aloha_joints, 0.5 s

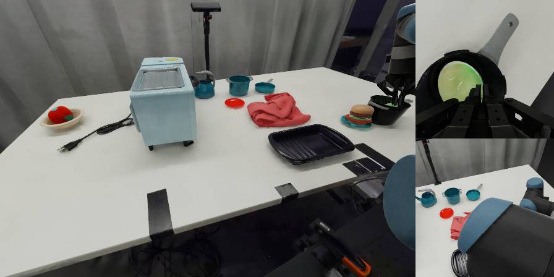R joints -236 -60 95 -123 -108 5, 402 -487 92, -27 -16 -95, -83 -46 31, 3. Camera 149 391 379, 74 -31 -60, -40 -91 -3
[-4.113, -1.053, 1.653, -2.151, -1.886, 0.092, 0.04]

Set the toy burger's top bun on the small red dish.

[-4.112, -1.042, 1.654, -2.156, -1.889, 0.082, 0.17]
